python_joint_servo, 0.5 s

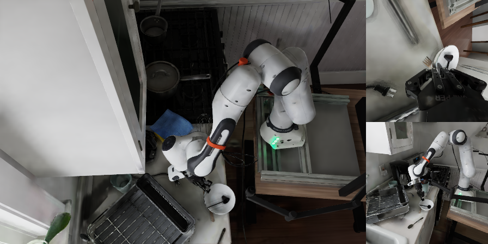R joints 18 19 16 -128 27 126 -47, 331 343 44, -47 24 -85, -75 40 53, 11. Camera 399 749 1418, 4 -47 -88, -100 -7 0
arm.servo_j([0.319, 0.332, 0.282, -2.233, 0.477, 2.205, -0.824])
arm.gripper.move(0.011)

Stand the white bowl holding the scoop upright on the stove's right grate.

arm.servo_j([0.323, 0.332, 0.282, -2.235, 0.490, 2.207, -0.831])
arm.gripper.move(0.000)
